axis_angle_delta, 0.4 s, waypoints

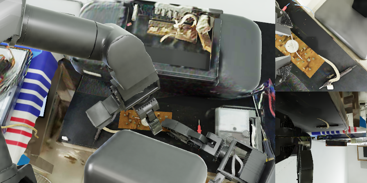R 294 -32 78, 34 93 -15, 6 14 99, 3. L 298 24 101, -5 -15 -99, 73 67 -14, 46. Camera 42 8 1016, 34 6 -94, 17 -99 0

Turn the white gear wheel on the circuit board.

right position: 0.0 0.0 0.0; rotation: -0.68 0.04 -0.73 0.1; gripper: 0.0
left position: -0.2 0.0 -1.1; rotation: 0.55 0.46 0.70 1.1; gripper: 4.5
